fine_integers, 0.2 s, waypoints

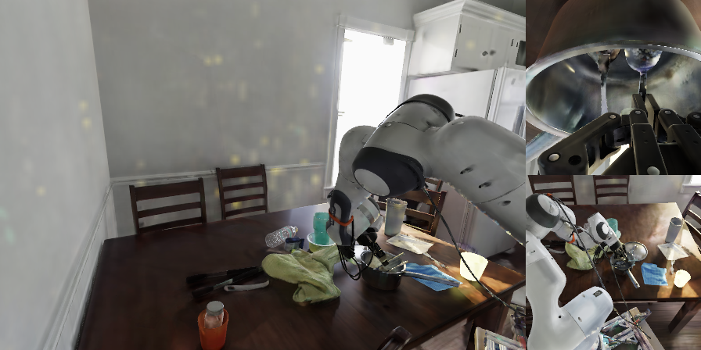R 407 370 65, 38 -48 -79, 77 64 -1, 8. Camera -560 196 592, 76 60 -23, 62 -78 2
40689,37022,6486,10666,22870,-3790,813

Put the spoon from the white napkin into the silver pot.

40534,37135,6490,10830,22899,-3670,0
